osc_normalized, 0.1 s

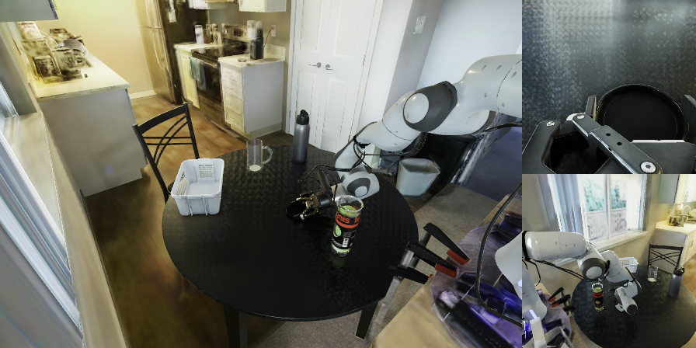R 661 27 10, 53 75 -39, 82 -57 0, 81. Camera 64 635 752, 67 -50 -55, -60 -80 -1

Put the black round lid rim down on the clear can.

[0.001, -0.002, 0.022, -0.008, -0.009, 0.001, 0.07]
